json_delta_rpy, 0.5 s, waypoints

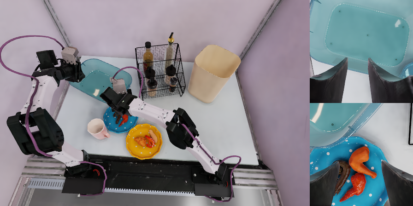R 338 168 90, 71 19 -68, 27 -96 1, 66. L 431 386 206, 78 -20 -59, -24 -97 1, 30. Camera -114 -8 864, 51 0 -86, 4 -100 2

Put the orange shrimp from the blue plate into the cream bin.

{"right": {"position": {"x": 1.2, "y": 1.5, "z": -16.5}, "rotation": {"roll": 2.4, "pitch": -9.1, "yaw": -7.5}, "grip": 0.78}, "left": {"position": {"x": 0.0, "y": -0.1, "z": -0.2}, "rotation": {"roll": 0.0, "pitch": 0.0, "yaw": 0.1}, "grip": 0.34}}
